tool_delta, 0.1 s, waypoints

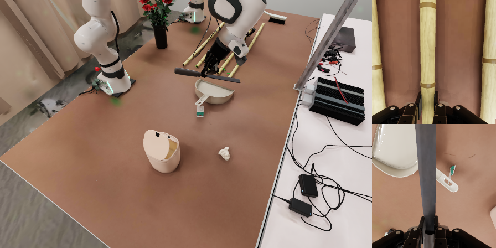R 68 528 690, -44 90 5, 9 10 -99, 17. L 442 755 1419, 0 100 0, -88 -1 48, 20. Camera 770, -2 79 61, 100 3 0

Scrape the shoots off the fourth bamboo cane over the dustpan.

R499500500500499500483 L504501458499501500480
